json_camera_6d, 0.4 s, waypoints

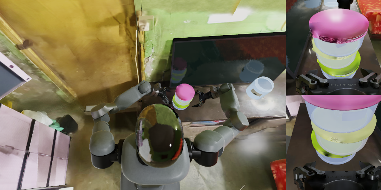R 405 50 1422, -71 30 64, 5 -88 46, 102. L 236 19 1367, 78 22 59, 10 88 -47, 102. Camera 1343, -2 -46 -89
{"right": {"position": [0.405, 0.050, 1.422], "rotation": [-0.707, -0.359, -0.609, 0.049, -0.885, 0.463], "gripper": 0.102}, "left": {"position": [0.236, 0.019, 1.367], "rotation": [0.621, -0.422, -0.660, 0.100, 0.879, -0.467], "gripper": 0.102}}

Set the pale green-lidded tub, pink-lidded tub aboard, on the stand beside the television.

{"right": {"position": [0.426, 0.000, 1.368], "rotation": [-0.705, -0.313, -0.636, -0.017, -0.890, 0.456], "gripper": 0.102}, "left": {"position": [0.233, 0.017, 1.369], "rotation": [0.624, -0.425, -0.656, 0.108, 0.878, -0.466], "gripper": 0.102}}
